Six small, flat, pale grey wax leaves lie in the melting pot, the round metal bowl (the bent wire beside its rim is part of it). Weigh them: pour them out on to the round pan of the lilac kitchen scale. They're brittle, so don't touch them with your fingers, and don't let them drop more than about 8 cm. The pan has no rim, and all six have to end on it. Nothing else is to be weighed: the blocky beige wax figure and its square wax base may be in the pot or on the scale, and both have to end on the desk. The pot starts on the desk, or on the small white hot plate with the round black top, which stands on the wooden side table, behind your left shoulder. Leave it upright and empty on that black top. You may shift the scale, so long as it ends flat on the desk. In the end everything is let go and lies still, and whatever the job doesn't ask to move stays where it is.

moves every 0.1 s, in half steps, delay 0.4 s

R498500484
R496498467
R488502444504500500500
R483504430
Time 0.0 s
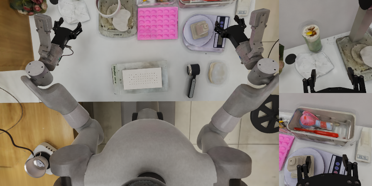C601 R579682292477561576596502527071e572671169 L418679292519559578597500476071e430673173

R465520434504502500500
R448528446
R438534461502500502500
R442530476
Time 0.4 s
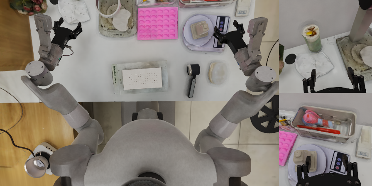C601 R578681285478559578596501527071e569671163 L418679292519559578597500476071e430673173

R457524485e496486461
R471516491502500502500e516486467
R489510491
R495506493
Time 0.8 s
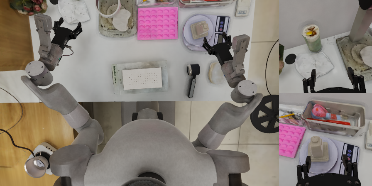C601 R568685276478556580596499527071e559669150 L418679292519559578597500476071e430673173

hold
hold
hold
hold
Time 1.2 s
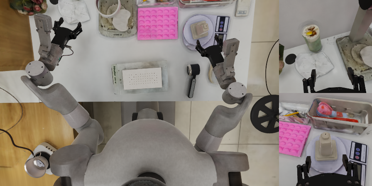C601 R563688274478556580596500526071e558667145 L418679292519559578597500476071e430673173

R496512518500500500492
R490524535500500500492
R486532551500500500487
R486534557500500500491e527514543
R489528547500500500490e532510536
R492522533500498498494
R496510518500500500460
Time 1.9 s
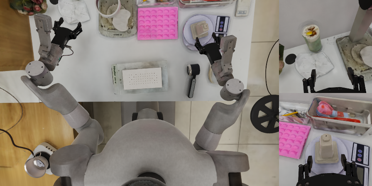C601 R562691278478556580596500526063e559668148 L418679292519559578597500476071e430673173

R499502508500500500460
R502500502500500500460
R500500502500500500466
R500502502500500500466
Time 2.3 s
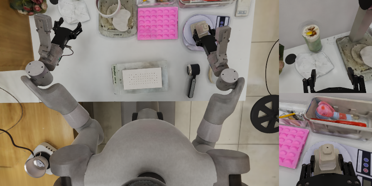C601 R560696286478556580596500527047e562670154 L418679292519559578597500476071e430673173

R500502502500500500466
hold
hold
hold
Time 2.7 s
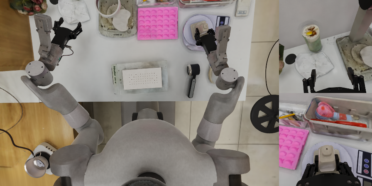C601 R560696287478556580596500527035e562671155 L418679292519559578597500476071e430673173

hold
R500482500
R502462500
R516452502
R534456506502502498490
R570478506502508498490e540496506
R596490508502510500490e544494507
R626508506500512498490
R638506509500512498490
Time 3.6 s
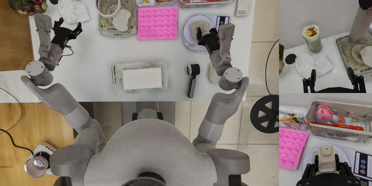C601 R562691286478557579597501526035e564671156 L418679292519559578597500476071e430673173

R642506509500512498490
R640502511502512498490
R616514509502512498490
R594524506500510500490
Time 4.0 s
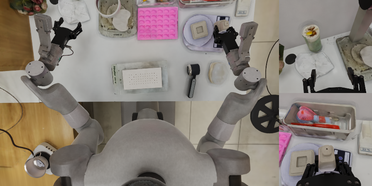C601 R582691288483556581598501520035e572670158 L418679292519559578597500476071e430673173

R552542504
R528552503
R506548501
R500536500
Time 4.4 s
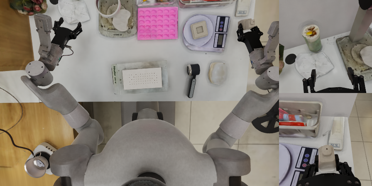C601 R607694289491556582599500511035e579668162 L418679292519559578597500476071e430673173

R500514502
hold
R500496502
R500496502
